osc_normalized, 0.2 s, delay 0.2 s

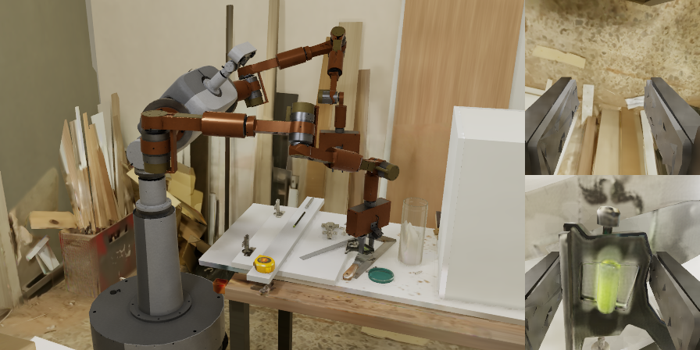R 834 -115 34, -1 0 -100, -57 -82 0, 35. L 660 314 142, -1 0 -100, -98 -20 1, 29. Base. Camera 995 -1766 877, -28 90 -34, 96 30 0

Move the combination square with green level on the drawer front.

[0.000, -0.006, 0.018, -0.008, -0.003, 0.006, 1.00, 0.000, 0.000, 0.000, 0.000, 0.000, 0.000, 0.33, 0.000, 0.000, 0.000]
